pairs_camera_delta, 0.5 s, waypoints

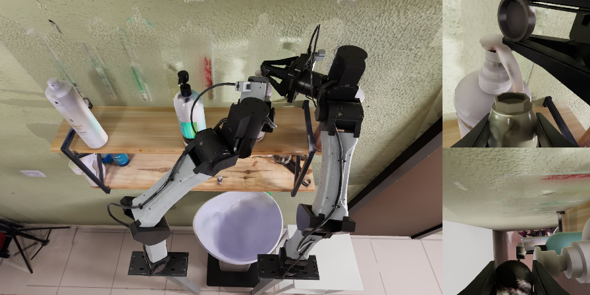R 116 -196 625, -84 -42 34, 3 59 81, 27. L 102 -124 649, 35 -66 66, 93 16 -33, 32. Camera 990, -2 -55 -83

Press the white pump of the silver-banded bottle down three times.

R: position x=+3 y=-16 z=-13 rotation rx=+3.4 ry=-5.7 rz=+2.6 grip=-7 | L: position x=-1 y=+0 z=+0 rotation rx=+0.0 ry=+0.0 rz=-0.1 grip=-6
